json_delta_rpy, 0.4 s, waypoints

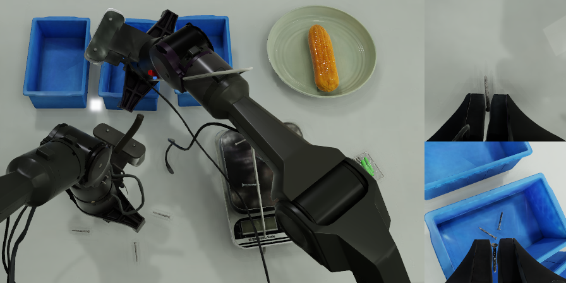R 483 75 95, 46 35 -82, 85 -43 29, 3. L 271 123 13, 0 -1 -100, -57 -82 1, 3. Camera -1 -2 856, 42 -5 -91, -3 -100 4

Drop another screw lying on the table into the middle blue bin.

{"right": {"position": {"x": 16.5, "y": 3.7, "z": 10.0}, "rotation": {"roll": 5.9, "pitch": -2.6, "yaw": -4.8}, "grip": 0.20}, "left": {"position": {"x": -2.5, "y": 6.4, "z": 9.8}, "rotation": {"roll": 1.0, "pitch": 1.3, "yaw": 0.1}, "grip": 0.00}}
